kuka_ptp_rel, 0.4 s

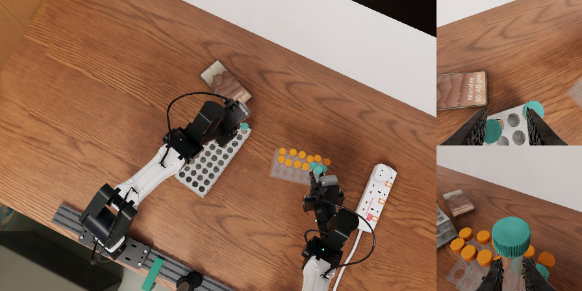R joints -3 87 39 25 -35 -16, 414 -177 177, 79 52 -33, 56 -83 3, 14. L joints -17 102 70 -10 10 7, 464 84 167, 66 -36 -66, -47 -88 1, 32. Camera 159 -11 1470, 16 8 -98, 44 -90 0

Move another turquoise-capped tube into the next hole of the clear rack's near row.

R: PTP_REL {A1 0.00, A2 0.02, A3 -0.44, A4 0.76, A5 0.28, A6 -0.06}
R: GRIP(9.1)
L: PTP_REL {A1 0.04, A2 -0.14, A3 -0.56, A4 0.67, A5 -0.01, A6 0.20}
L: GRIP(31.6)
